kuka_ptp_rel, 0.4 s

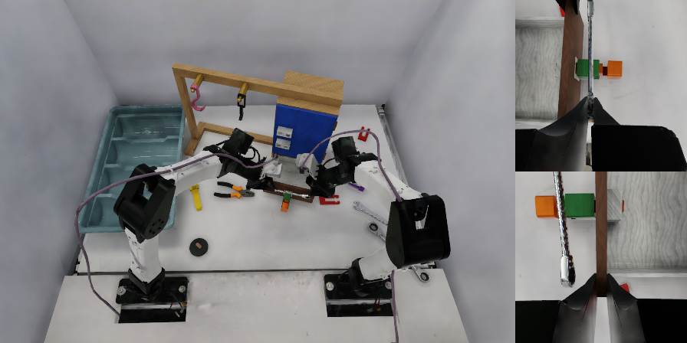R joints 9 86 55 -40 -35 -59, 284 -188 91, 17 61 -78, 96 -27 0, 10. L joints -38 110 77 -22 50 51, 286 -57 118, -17 -84 -52, -97 24 -6, 7. Camera -167 10 942, 53 -2 -85, -2 -100 1

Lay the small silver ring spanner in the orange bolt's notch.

R: GRIP(0.0)
L: PTP_REL {A1 -0.06, A2 0.50, A3 -0.89, A4 1.42, A5 -0.06, A6 -0.25}
L: GRIP(0.0)
